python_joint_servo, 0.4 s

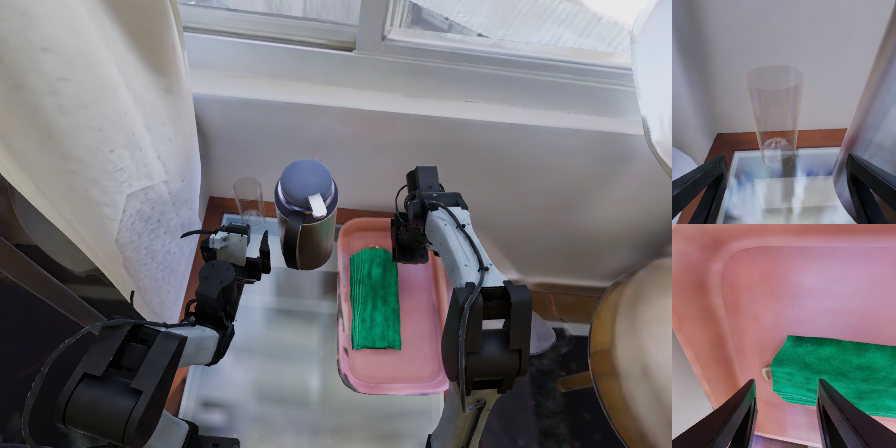R joints 8 118 92 -54 -7 93, 425 -149 65, 15 15 -98, -98 -8 -17, 45. L joints -12 94 22 59 -9 -2, 403 175 114, 97 -4 -23, -4 -100 0, 85. Camera 1 -1 922, 48 -1 -88, 7 -100 5
right.servo_j([0.141, 2.052, 1.602, -0.942, -0.128, 1.626])
right.gripper.move(0.045)
left.servo_j([-0.201, 1.649, 0.383, 1.038, -0.161, -0.031])
left.gripper.move(0.085)

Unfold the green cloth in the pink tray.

right.servo_j([0.148, 2.067, 1.591, -0.925, -0.127, 1.661])
right.gripper.move(0.044)
left.servo_j([-0.193, 1.644, 0.374, 1.141, -0.175, -0.017])
